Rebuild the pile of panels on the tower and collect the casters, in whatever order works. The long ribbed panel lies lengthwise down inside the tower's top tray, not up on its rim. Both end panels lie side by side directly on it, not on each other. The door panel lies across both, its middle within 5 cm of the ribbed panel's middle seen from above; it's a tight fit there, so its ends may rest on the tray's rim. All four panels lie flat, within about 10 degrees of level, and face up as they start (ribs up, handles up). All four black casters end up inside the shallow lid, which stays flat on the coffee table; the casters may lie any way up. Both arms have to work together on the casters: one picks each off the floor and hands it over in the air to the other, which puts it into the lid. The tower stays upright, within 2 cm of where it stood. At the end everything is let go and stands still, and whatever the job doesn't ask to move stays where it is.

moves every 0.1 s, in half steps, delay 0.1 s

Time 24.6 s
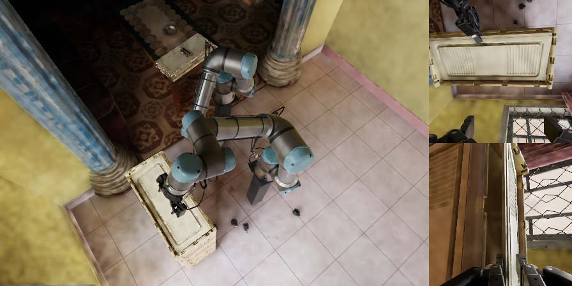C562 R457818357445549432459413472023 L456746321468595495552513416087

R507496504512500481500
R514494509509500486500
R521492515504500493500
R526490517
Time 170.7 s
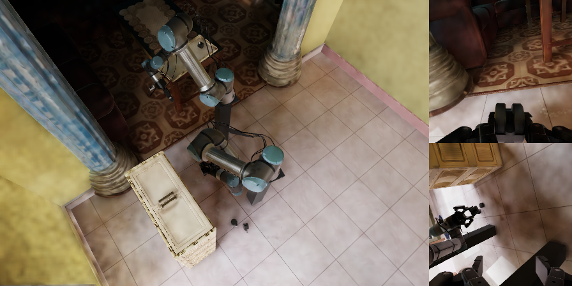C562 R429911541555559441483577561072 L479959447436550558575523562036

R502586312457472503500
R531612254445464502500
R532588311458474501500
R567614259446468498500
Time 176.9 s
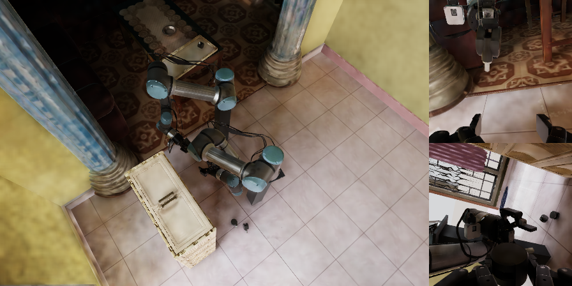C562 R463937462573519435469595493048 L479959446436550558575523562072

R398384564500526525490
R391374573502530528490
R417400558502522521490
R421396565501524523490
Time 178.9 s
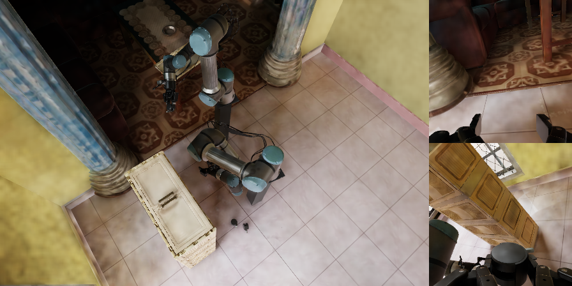C562 R432873510500556417431559541048 L479959446436550558575523562072

R501496504
hold
hold
hold
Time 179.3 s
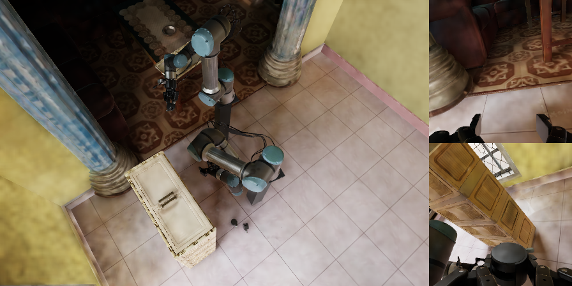C562 R432873510499557418431559542048 L479959446436550558575523562072

R493504521504502501490
R474522582515504505490
R449546675532508510490
R432574791553512512490
R444566759547510511490
R462550702536508507490
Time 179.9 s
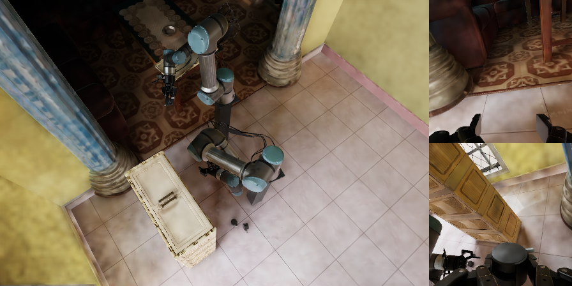C562 R426879533494568427430549552048 L479959446436550558575523562072

R475562773549512505490
R486546713537510503490
R506566835557518499490
R511552772547516498490
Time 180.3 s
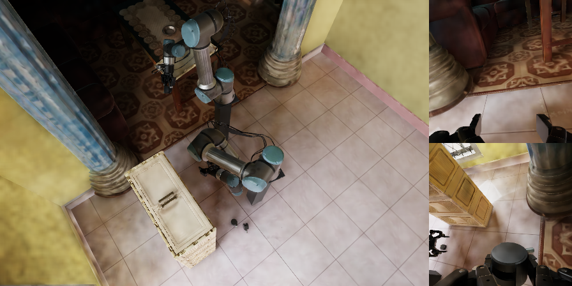C562 R423885561489579440432538562048 L479959446436550558575523562072

R514540710536512499490
R550548796550518493490
R544538734540514494490
R598548843557524486490
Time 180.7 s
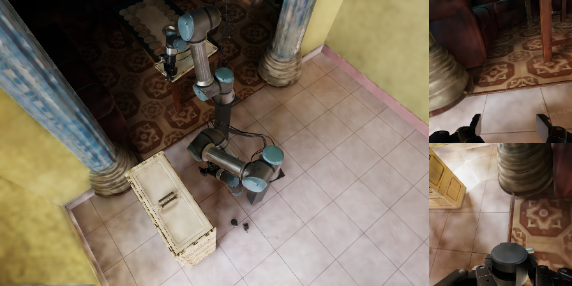C562 R425891593487589457437526573048 L479959446436550558575523562072

R586536774544520487490
R571526707533514489490
R617526757541520483490
R594520695531516487490
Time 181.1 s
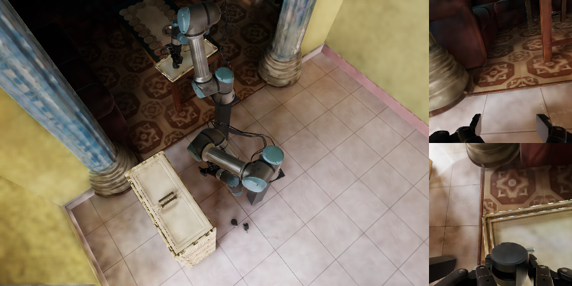C562 R435895624489596475444515581048 L479959446436550558575523562072

R643522754542522480490
R617516696533518483490
R639512707535520482490
R625508671528518484490
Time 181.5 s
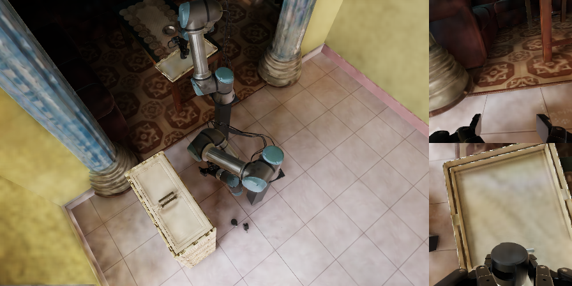C562 R450897651495599490451506587048 L479959446436550558575523562072

R595506624521514488490
R563504580513510492490
R534502544508506494490
R518502522
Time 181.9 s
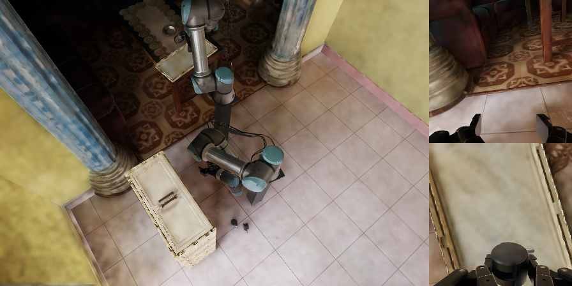C562 R460898666499600499456501590048 L479959446436550558575523562072

R509502511
R505502506
hold
hold
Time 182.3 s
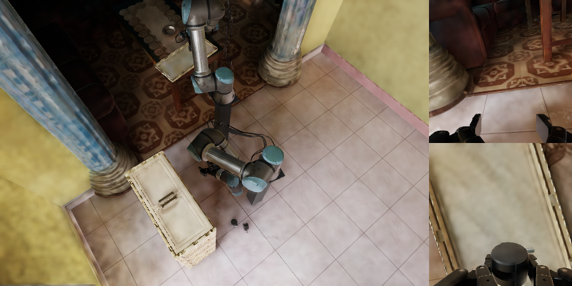C562 R461898667500600500457500590048 L479959446436550558575523562072

hold
R500508500
R500516500
R500524500
R500530500
R501532498
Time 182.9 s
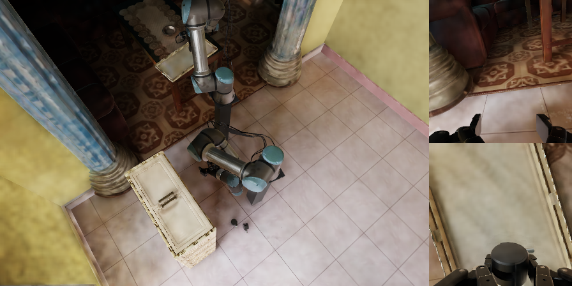C562 R462901667500600500457500590048 L479959446436550558575523562072

R501534498
R499526497
R499518497
R499510496500498500525
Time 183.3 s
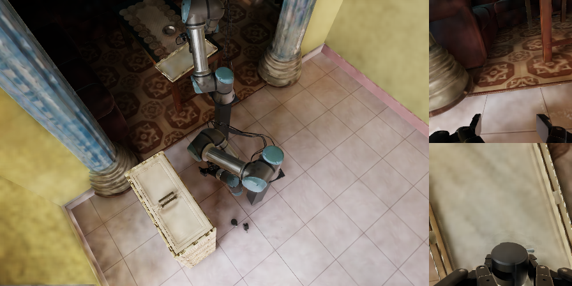C562 R462904667500600500457500590048 L479959446436550558575523562072

R499506496500498500525
R499502496500498500525
R499500496498500499525
R499476497497500501524
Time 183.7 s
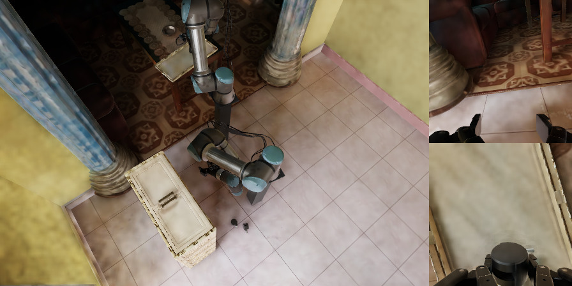C562 R462904667500600501457500590065 L479959446436550558575523562072

R499452497497500501507
R499416497
R499388497
R488372477
